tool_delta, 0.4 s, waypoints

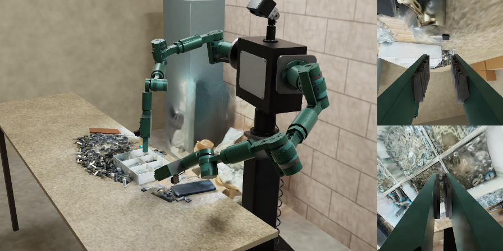R -197 775 1811, -6 99 -10, -4 10 99, 5. L -112 768 1529, -59 58 57, -71 -2 -71, 26. Camera 862, 0 34 94, 100 0 0

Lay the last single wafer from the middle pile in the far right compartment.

R575513505503508453499 L500500500
